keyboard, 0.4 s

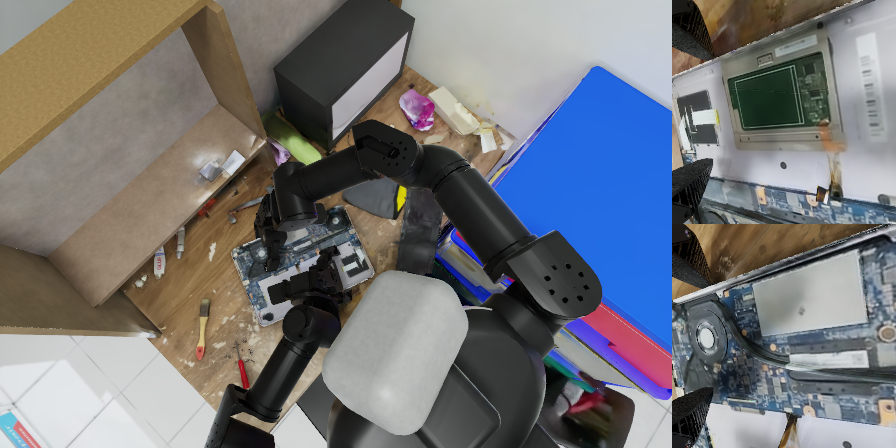R -209 1085 233, -34 90 -28, 32 -17 -93, 92. L 26 1082 186, 36 89 28, -30 -17 94, 92. Camera 1092, 0 96 29, 100 0 0

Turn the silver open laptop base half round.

R> a1 s6 k1 q2 j1 L> d1 r1 w8 q3 x1
